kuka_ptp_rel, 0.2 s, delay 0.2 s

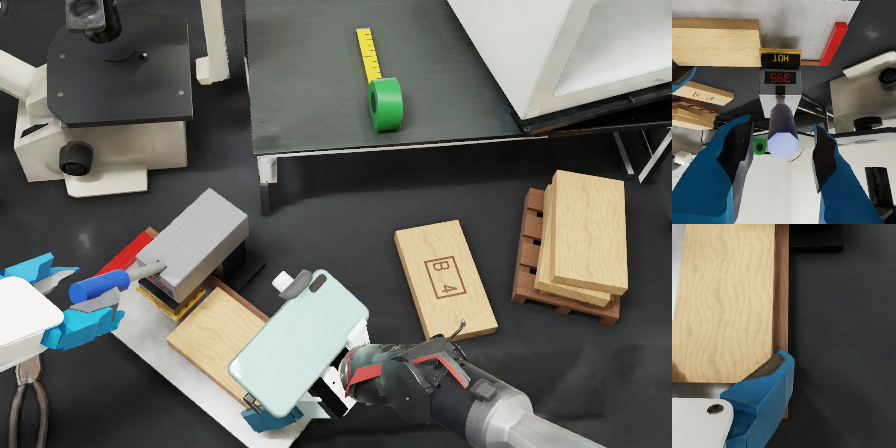R joints 37 88 -48 19 23 112, 301 -25 41, 39 38 -84, 69 -73 -1, 98. L joints 17 75 -67 -42 65 26, 376 167 205, 54 -51 -67, 69 72 0, 44. Camera 3 5 918, 50 -12 -85, -15 -99 6

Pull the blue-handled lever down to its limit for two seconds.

R: PTP_REL {A1 1.03, A2 5.27, A3 -7.27, A4 -3.29, A5 1.53, A6 4.26}
R: GRIP(75.2)
L: GRIP(41.8)
